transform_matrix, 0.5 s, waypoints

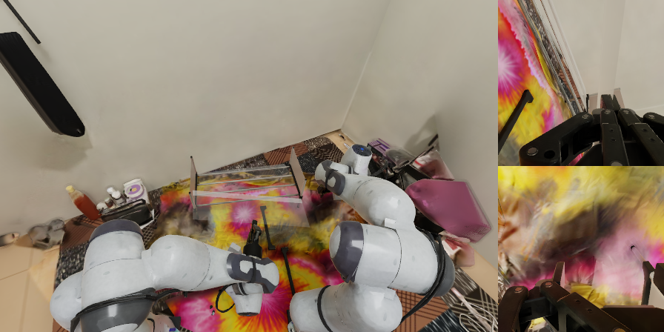R 476 -466 220, 10 2 -100, 2 100 2, 88. L 351 -98 226, 98 -13 -14, 10 -31 95, 2. Camera -114 -43 1131, 66 -4 -75, -5 -100 1
right matrix: -0.995 0.017 0.096 0.476 0.019 1.000 0.016 -0.466 -0.095 0.018 -0.995 0.220; gripper: 0.088
left matrix: 0.163 0.099 0.982 0.351 0.943 -0.309 -0.125 -0.098 0.291 0.946 -0.143 0.226; gripper: 0.002

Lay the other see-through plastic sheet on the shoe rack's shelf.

right matrix: -0.996 -0.001 0.085 0.471 -0.001 1.000 0.000 -0.474 -0.085 0.000 -0.996 0.223
left matrix: 0.157 0.098 0.983 0.350 0.944 -0.308 -0.120 -0.097 0.291 0.946 -0.141 0.226; gripper: 0.000
